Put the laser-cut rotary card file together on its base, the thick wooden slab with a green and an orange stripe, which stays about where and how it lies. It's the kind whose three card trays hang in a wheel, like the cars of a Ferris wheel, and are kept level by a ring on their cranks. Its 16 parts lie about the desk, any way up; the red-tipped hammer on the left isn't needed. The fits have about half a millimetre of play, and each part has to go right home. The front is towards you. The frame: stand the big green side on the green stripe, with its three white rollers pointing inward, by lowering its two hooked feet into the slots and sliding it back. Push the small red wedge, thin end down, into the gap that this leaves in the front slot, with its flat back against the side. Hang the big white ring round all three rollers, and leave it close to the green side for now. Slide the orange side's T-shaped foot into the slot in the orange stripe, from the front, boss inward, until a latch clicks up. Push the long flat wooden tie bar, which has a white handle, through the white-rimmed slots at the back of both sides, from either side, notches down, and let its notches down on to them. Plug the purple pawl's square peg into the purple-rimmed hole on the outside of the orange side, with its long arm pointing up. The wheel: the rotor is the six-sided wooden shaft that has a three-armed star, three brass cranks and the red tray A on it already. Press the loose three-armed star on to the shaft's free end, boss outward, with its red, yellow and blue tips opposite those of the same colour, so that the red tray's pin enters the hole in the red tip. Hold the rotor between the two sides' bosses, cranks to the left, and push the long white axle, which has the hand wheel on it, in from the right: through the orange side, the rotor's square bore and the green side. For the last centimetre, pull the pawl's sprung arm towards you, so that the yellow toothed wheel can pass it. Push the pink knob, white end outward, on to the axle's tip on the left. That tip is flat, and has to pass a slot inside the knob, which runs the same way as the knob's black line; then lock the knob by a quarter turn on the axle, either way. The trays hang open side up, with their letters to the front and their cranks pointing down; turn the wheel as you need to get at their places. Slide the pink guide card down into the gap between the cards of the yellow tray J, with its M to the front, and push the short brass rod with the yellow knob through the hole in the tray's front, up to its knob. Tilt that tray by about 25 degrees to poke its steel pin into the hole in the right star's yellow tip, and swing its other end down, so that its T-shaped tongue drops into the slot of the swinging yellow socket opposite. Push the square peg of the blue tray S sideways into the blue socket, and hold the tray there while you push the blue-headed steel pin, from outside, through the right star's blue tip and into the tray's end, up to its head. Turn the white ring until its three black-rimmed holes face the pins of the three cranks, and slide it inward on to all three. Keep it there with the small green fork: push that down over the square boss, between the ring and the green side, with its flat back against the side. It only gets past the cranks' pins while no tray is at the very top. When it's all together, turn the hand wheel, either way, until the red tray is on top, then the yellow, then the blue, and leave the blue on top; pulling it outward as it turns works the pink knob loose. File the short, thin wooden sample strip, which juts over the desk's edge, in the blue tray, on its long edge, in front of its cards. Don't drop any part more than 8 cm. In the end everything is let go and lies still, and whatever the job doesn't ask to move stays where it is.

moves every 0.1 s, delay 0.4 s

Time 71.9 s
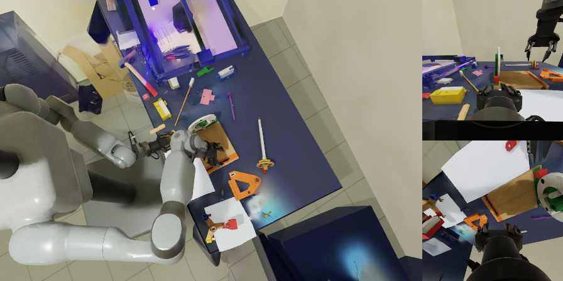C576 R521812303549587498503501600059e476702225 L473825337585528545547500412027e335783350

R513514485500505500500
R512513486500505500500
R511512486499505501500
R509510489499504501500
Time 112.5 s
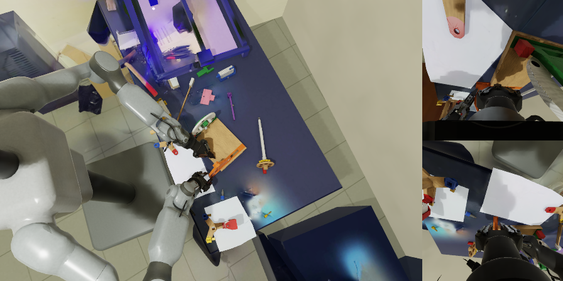C576 R505827288537586535432500573027e463714183 L512829308564571471551488585000e396749383

R500501499499500500483 L498506497
R500501499499500500491 L497506498
R500501499500500500491 L497506499
R500501499500500500491 L497506499
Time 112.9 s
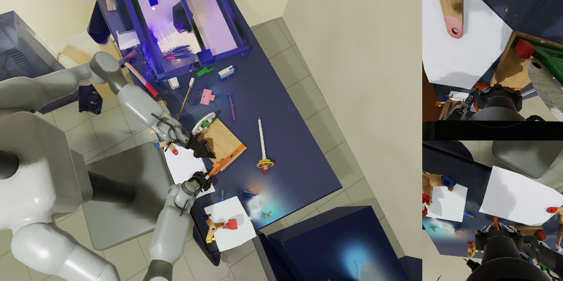C576 R505828288537586535431500572010e463715184 L512830308565571471551488585000e397749382

L496506499
L496506499
L496506499
L496506499
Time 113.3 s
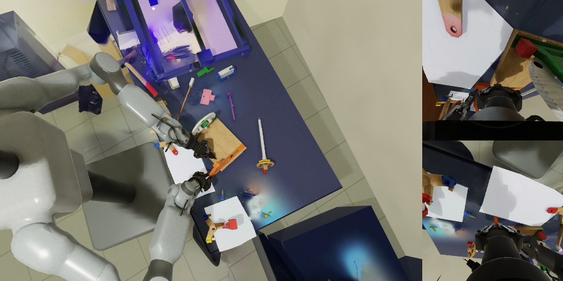C576 R506828288537586535431500572010e463715184 L513830307565570471551488585000e397749382

L496506499
L496506499
L496506499
L496506499
L496506499
L496506499
L496506499
L496506499
L496506499
L496506499
L496506499
L496506499
R500500501500501501491 L496506499
R500499502 L496506499
R502499503 L496506499
R503499504 L496506499
R504499505 L496506499
R504499505 L496506499
R504499505 L496506499
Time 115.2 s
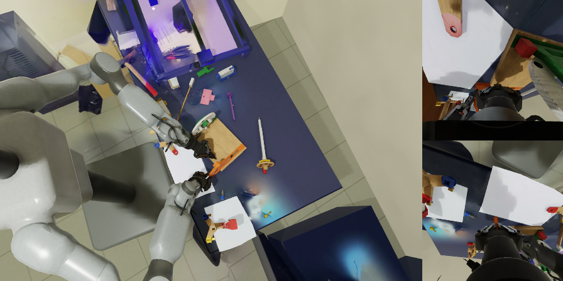C576 R506828288537586534432500573010e463715184 L513830307565570471551488585000e397749382

R504499505 L496506499
R504499505 L496506499
R504499505 L496506499
R507499507 L496506499
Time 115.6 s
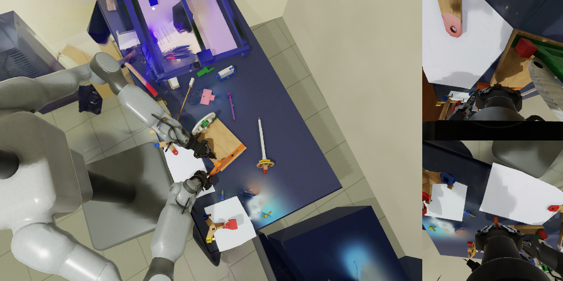C576 R507828290537587534432500573010e464715185 L513830307565570471551488585000e397749382

R508499509 L496506499
R509499509 L496506499
R506499507 L496506499
R500500500500500500491 L496505499
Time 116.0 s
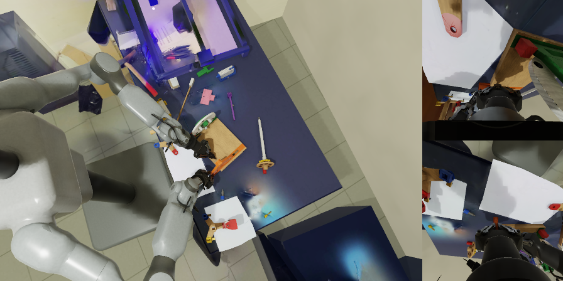C576 R508828291536587534432500573010e465715187 L513830307565570471551488585000e397749382

R500500500 L496505499
R495500496 L496505499
R496500496 L496506499
R496500497 L496506499
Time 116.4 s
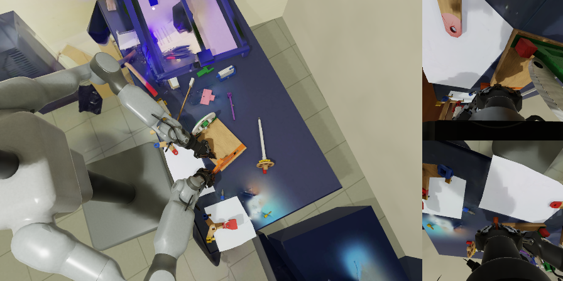C576 R510828292536587534432500573010e465715188 L513830307565570471551488585000e397749382

R497500499 L497505500
R497500499 L497505500
R498500500 L497506501
R499499500 L497506501
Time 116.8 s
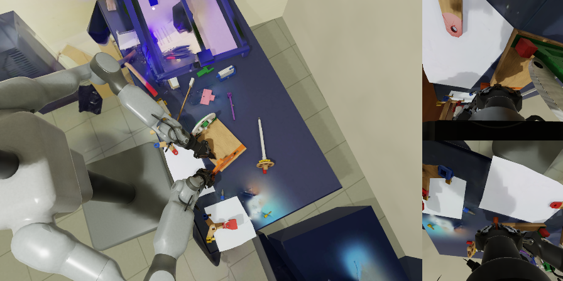C576 R509828291537587534432500573010e465715188 L513830307565570471551488585000e397749382

R500499502 L497505500
R502499504 L497505500
R503500505 L497505501
R504500505 L497506501
R504500505 L497505500
R504499505 L497505500
R504499506 L496506501
R504499505 L496505501
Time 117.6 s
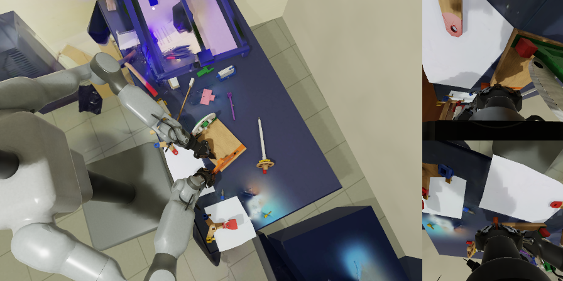C576 R510828292536587533432500573010e466715189 L513830307565570471551488585000e397749382

R505500505 L497505500
R505500506 L497505500
R505499506 L496505501
R504499506 L496505501
